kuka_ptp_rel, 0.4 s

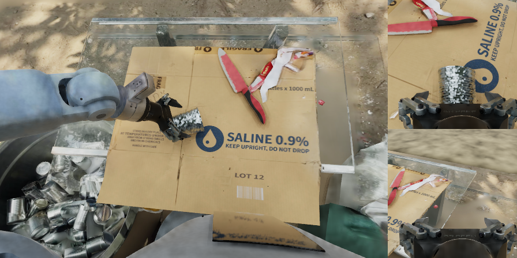R joints -132 51 110 122 53 -33 -49, 295 -463 219, 75 28 -60, 35 -94 1, 103. L joints 123 25 -64 -120 -68 21 15, 375 131 44, 19 -52 -83, -94 -35 0, 103. Camera 114 38 635, 37 11 -92, 8 -99 -8

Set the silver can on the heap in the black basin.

L: PTP_REL {A1 1.27, A2 -0.25, A3 0.72, A4 0.57, A5 1.19, A6 -1.46, A7 -0.61}
L: GRIP(64.0)
